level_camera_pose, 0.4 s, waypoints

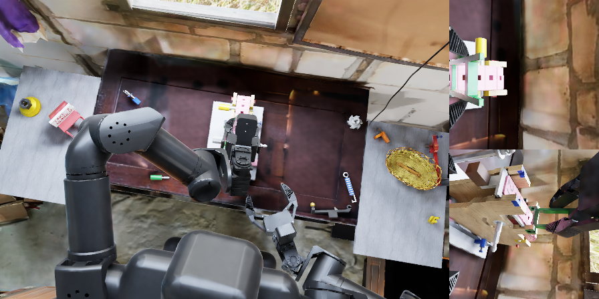R 113 1213 129, -31 23 92, 95 1 32, 94. L 48 1135 295, 5 70 71, 99 6 -13, 42. Camera 1376, 0 98 19, 100 0 0
R528803282469523592595501532094 L512784324505570571599506487042

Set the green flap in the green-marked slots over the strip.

R528803282469523592595501531094 L511785324508570571599502487000
